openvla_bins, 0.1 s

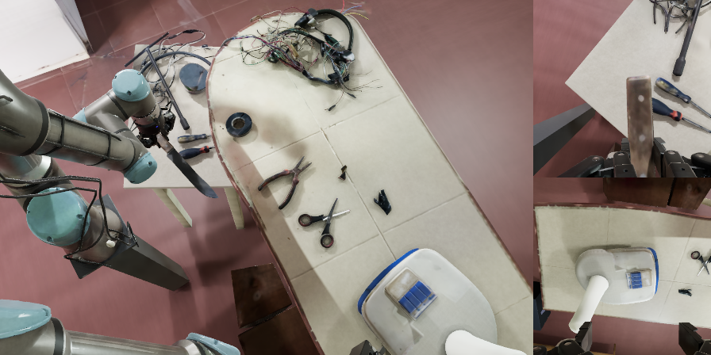R 195 298 654, 42 4 91, -55 -78 29, 87. L -308 -108 1294, 1 33 94, 72 -65 22, 26. Camera 1149, 0 -32 -95

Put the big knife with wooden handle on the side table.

128 128 128 128 128 128 255 127 133 143 129 123 113 0
